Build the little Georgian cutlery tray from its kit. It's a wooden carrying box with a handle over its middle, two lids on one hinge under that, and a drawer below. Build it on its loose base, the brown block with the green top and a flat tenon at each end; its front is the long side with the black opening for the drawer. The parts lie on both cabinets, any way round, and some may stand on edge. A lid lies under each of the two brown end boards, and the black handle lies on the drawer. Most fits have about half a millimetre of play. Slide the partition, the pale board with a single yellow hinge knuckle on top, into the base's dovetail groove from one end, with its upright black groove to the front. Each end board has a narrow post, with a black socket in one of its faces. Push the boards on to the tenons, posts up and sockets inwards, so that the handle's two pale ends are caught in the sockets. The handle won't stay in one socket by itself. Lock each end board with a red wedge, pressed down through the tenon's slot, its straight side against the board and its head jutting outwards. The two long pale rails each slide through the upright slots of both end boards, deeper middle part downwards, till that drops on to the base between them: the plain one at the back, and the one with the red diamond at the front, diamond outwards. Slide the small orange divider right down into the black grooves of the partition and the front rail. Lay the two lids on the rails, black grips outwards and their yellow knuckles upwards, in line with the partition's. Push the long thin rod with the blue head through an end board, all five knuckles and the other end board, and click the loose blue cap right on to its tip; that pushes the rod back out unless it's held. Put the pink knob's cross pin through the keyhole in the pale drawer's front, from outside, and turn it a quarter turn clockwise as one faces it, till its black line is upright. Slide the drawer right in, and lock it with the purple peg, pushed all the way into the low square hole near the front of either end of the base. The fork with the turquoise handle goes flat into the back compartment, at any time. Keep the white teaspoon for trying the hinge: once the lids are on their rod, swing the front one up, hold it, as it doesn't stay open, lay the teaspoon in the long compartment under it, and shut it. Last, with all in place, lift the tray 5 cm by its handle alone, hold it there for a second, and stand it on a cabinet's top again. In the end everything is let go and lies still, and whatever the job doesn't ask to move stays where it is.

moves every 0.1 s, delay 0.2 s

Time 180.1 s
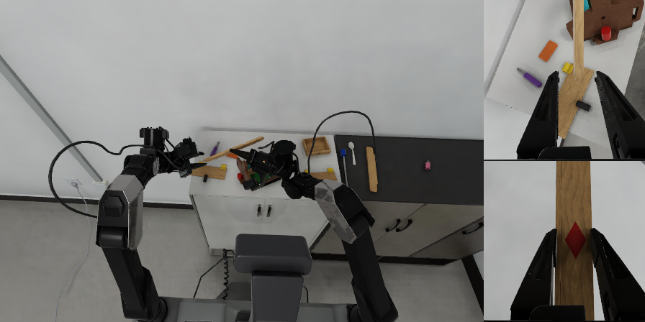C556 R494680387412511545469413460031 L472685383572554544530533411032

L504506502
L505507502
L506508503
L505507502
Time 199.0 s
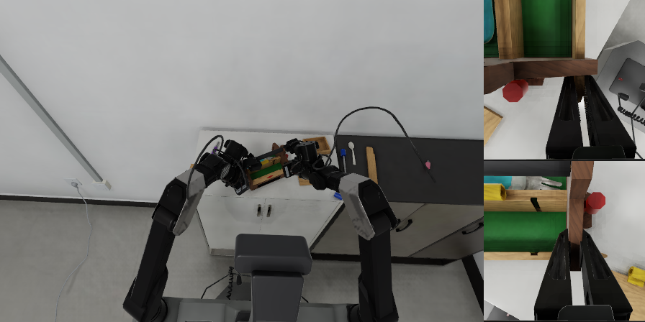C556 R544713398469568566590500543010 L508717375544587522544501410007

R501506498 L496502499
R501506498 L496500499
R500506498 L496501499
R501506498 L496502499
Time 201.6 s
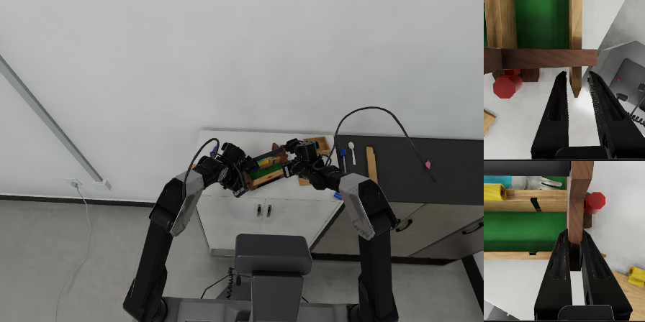C556 R544713398468568566590500543010 L507719374546586521544499410020

R501506498 L492471497503502499500
R501506498 L489468500509506498500
R501506498 L490474505515509497500
R501506498 L490485506516510498513
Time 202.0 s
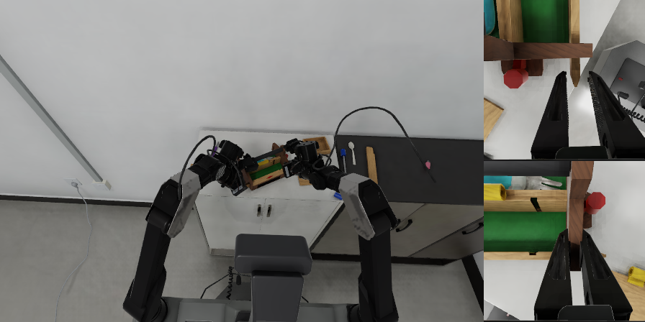C556 R544713398468568566590500543010 L506712374547585523541503409020

R501506498 L491490505515510499513
R501506498 L491489505515510499508
R501506498 L491487505515510499500
R501506498498500499522 L491486506515510499500
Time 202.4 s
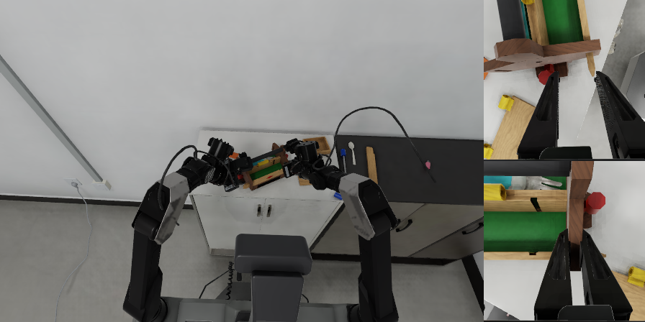C556 R544713398468568566590500543010 L503705377554577534527523406032

R501506498498500499522 L491487506515510498500
R505491492500500500517 L491489506515510498500
R509474485502500501500 L491490505514509499500
R508472485 L494493503509506499500
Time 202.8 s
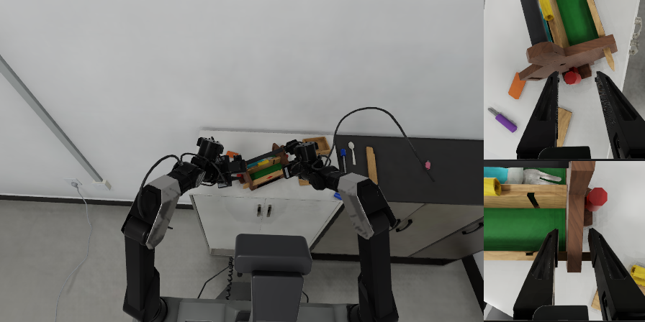C556 R544715398469570565590500543029 L500700380562567541513543411032

R519471495505503502500 L495493503508505499500
R530471503506506502500 L495492503510506499500
R537473506506508502500 L494492504510507499500
R541476508507509502522 L493492504510507499500
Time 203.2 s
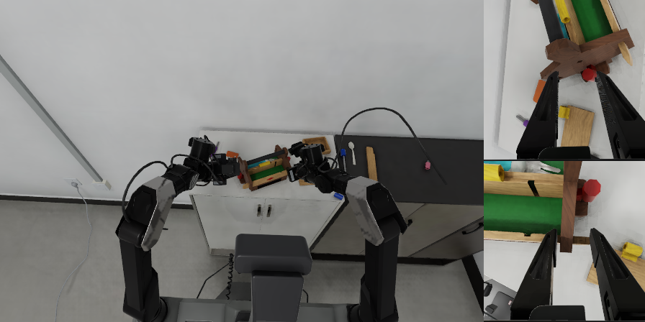C556 R549711392470571564591500542031 L498696381567559544505556417032

R543481508507510502521 L493492505510507499500
R541486507506509501512 L494492504510506499500
R539489507506508501500 L494493504510506499500
R540491507506508501500 L494493504510507500500
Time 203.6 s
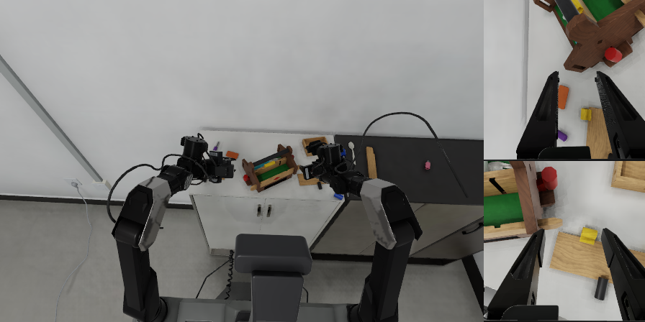C556 R564709393477569569595500532051 L496693383573551545498568426032

R540492506505508502500 L493494504510507500500
R539494506505508502500 L494492505510507499500
R539495507506508501500 L494492505511507499500
R539496507505508501500 L494492505511507499500
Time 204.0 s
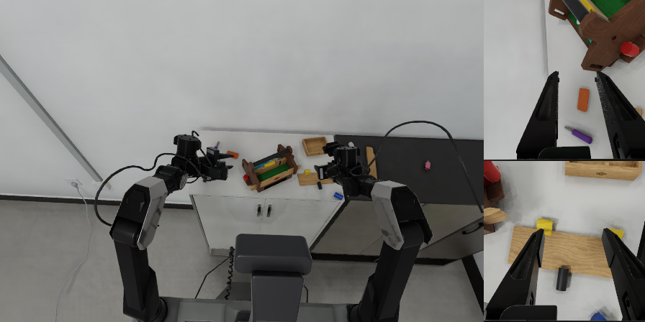C556 R579711394484567572598500522052 L494689385578544545492578438032

R539497507505508501500 L494493505510507499500
R539497507506508501500 L494493506510507499500
R539498506505508500500 L494492506510506499500
R539500506504508500500 L494491506511506499500
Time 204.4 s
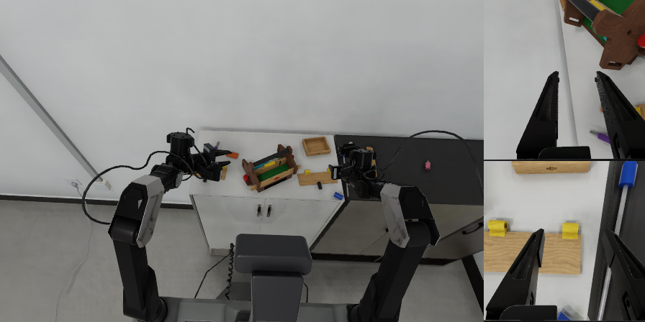C556 R593713396491565576599500511052 L493686386583535542487587452032

R539499507505508500500 L494491506511507499500
R539500506505508500500 L494492506510507499500
R539500506505508501500 L493492506510507499500
R540500506505508501500 L494491506511507499500
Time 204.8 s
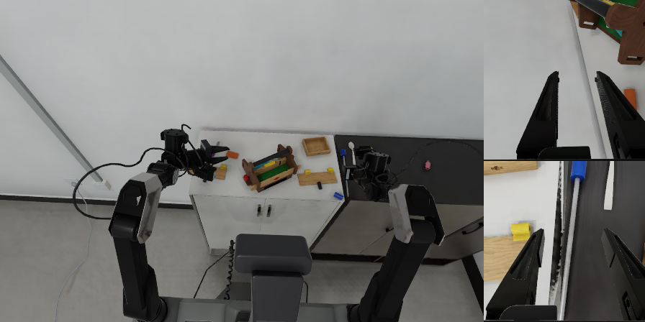C556 R607716396499563578600500501052 L491682388588528538485593467032

R540500507505508500500 L494492506511507499500
R536499507504508500500 L495493505510506499500
R530497507504506500500 L495494505508505500500
R524495507505505500500 L496495504506504500500
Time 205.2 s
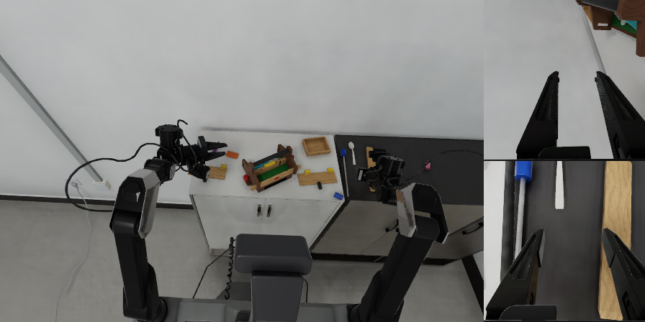C556 R622720397507561579600501491052 L489679389592521532484597483032

R521491507506504499500 L496496503504503499500
R517491506505503499500 L497498502503503499500
R514490506504502499500 L498499502503502500500
R510489507504502499500 L498499502
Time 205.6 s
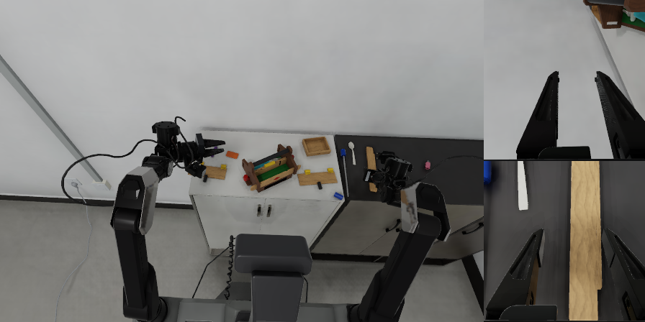C556 R630723397512561579599502484052 L488677390594518529484598492032

R506488506504501499500 L497497502504503500500
R503488505504500499500 L496495503507505499500
R502487505504500499500 L496495505507505499500
R502487505504500499500 L496495504507505500500
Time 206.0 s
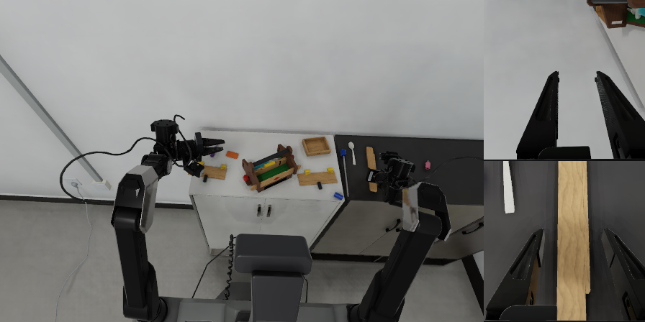C556 R633723397513561578598502482052 L487675391595516526484599499032

R501487505504500499500 L497496503505503500500
R502487505504500499500 L498498502
R501489504503500499500
R501493503
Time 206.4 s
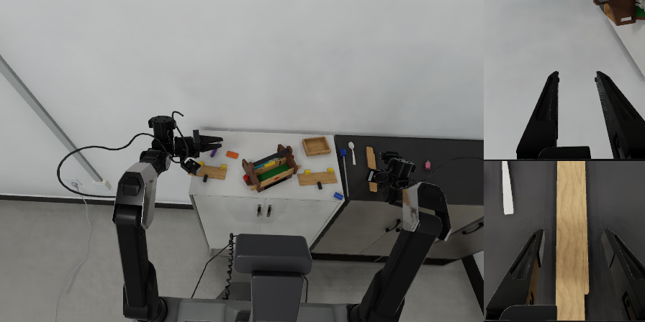C556 R633723398513560579598502482052 L486674392597513522485598508032

R500495502
R500498500
hold
hold
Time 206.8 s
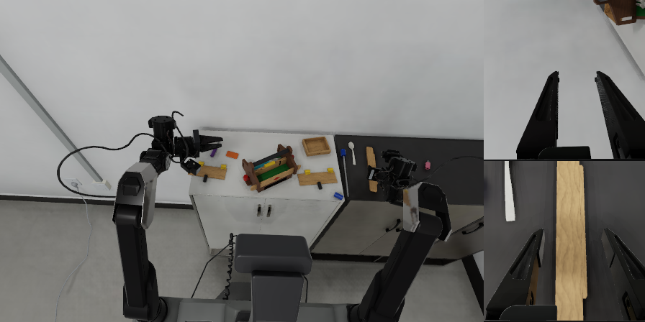C556 R633721399514558580598501482052 L486674392597513522485598508032

hold
hold
R500507505
R500513509
R499516511
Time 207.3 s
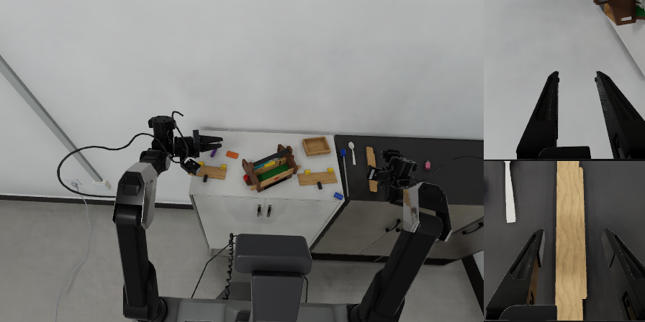C556 R633720399514558580598501482052 L486674392597513522485598508032

R499518508
R499512506
R499509505
R498508506
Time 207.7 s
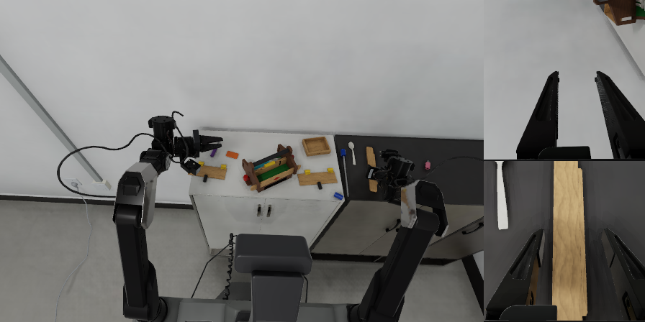C556 R635724402514558581598501482052 L486674392597513522485598508032

R498508506
R498509505
R498509505
R498508504
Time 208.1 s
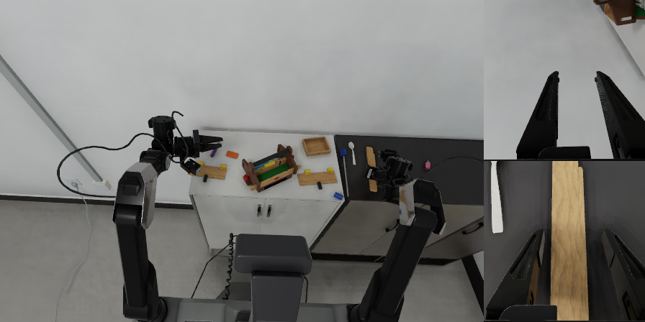C556 R635727403514558580598501482052 L486674392597513522485598508032

R498505503500499500460
R497503502500499500460
R497501501500499500461
R498501501500500500470
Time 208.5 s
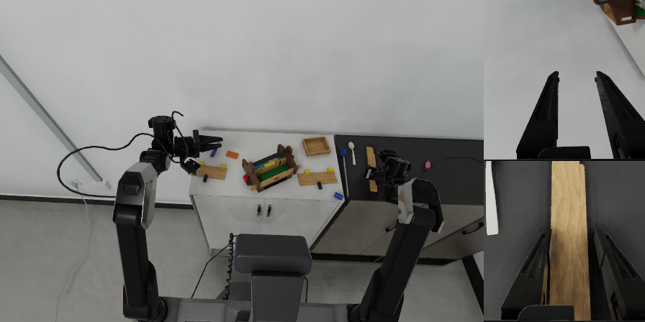C556 R635728404514558580598501482035 L486674392597513522485598508032

R497501501500500500470
R497501501500499500470
R498501501
hold
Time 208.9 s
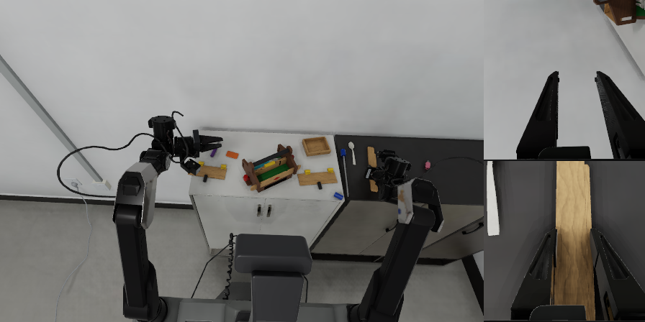C556 R635728404514557581598501482030 L486674392597513522485598508032

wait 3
R498487499
R496472499500499500490
R483469496501494500490
R471469496504490500490
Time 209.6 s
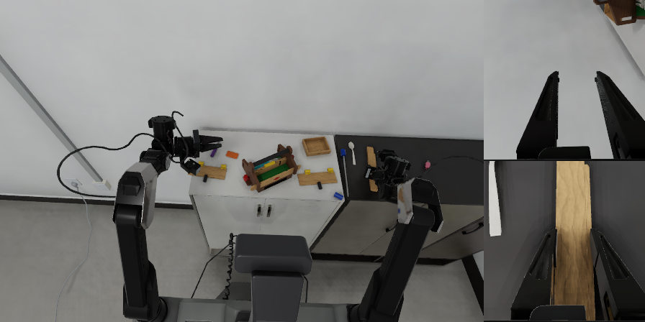C556 R634728404513559580598502482030 L486674392597513522485598508032

R464476493503489500490
R475485494502493500490
R475485494502492501490
R470485493502490501490
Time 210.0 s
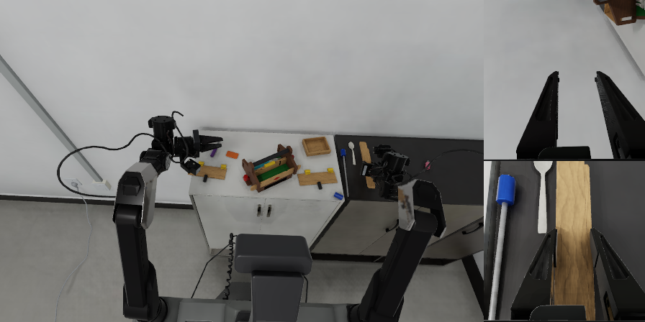C556 R624719404504557582600502493030 L486674392597513522485598508032

R464483492502488500490
R474486494502492500490
R474486494502492501490
R470485492502490501490
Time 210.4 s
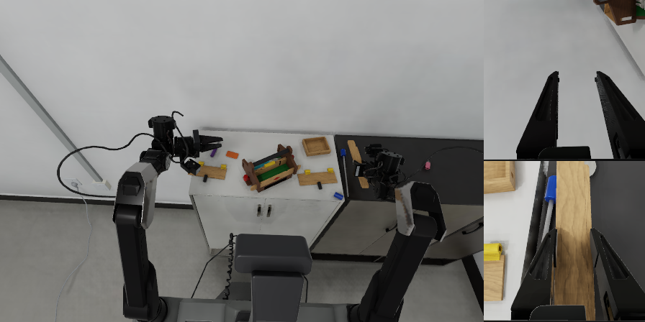C556 R613715402493555583600503506030 L486674392597513522485598508032

R463483491502488500490
R474486494502492500490
R474486494502492501490
R470485493502490501490
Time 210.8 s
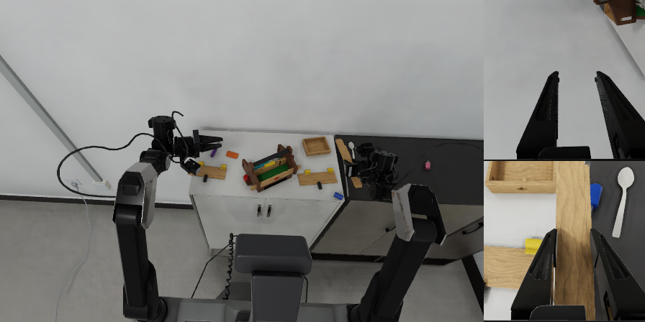C556 R602710400482554583598503519030 L486674392597513522485598508032

R463482493502488501490
R474485495502492500490
R474485495503492500490
R470483494503490501490
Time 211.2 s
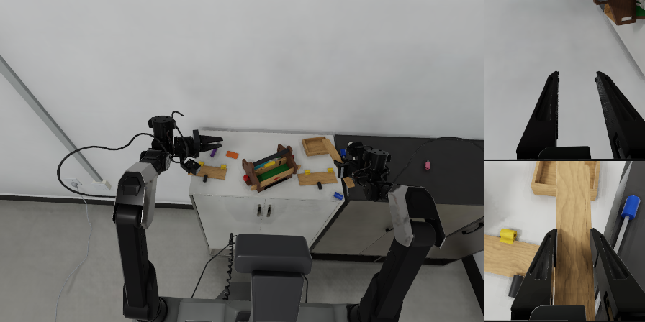C556 R591707398471553580595505531030 L486674392597513522485598508032

R463482492503488501490
R475485495502492500490
R474485494502492500490
R470484494502490501490
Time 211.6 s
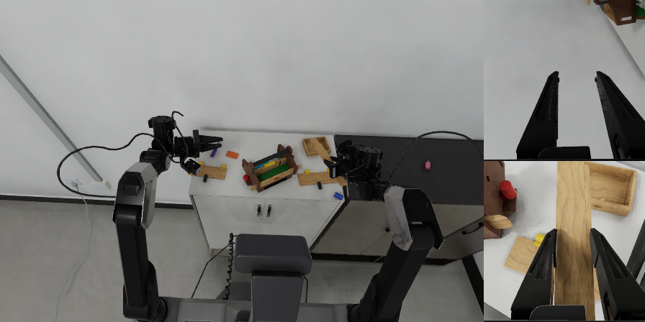C556 R579703396461551577590504543030 L486674392597513522485598508032

R462482492503488501490
R474486495503492501490
R474486494502492501490
R470486494502490501490
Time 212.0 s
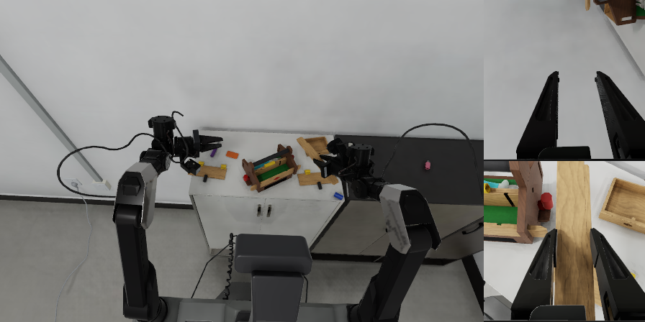C556 R568698394452549572584504554030 L486674392597513522485598508032

R462483493502488501490
R474488495502492501490
R475488494502492501490
R471488493502490500490
